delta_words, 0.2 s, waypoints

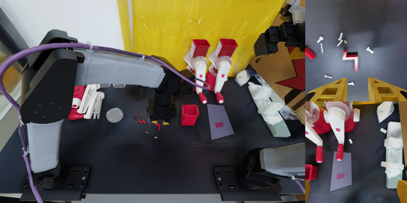R 363 228 362, 2 90 43, 100 0 -4, 93. L 35 474 281, 0 100 1, 99 0 -13, 19. Camera 526, 1 78 63, 100 -1 0

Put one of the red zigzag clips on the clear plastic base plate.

L down 1 near 3 tipnear 1 tipleft 1 close 1
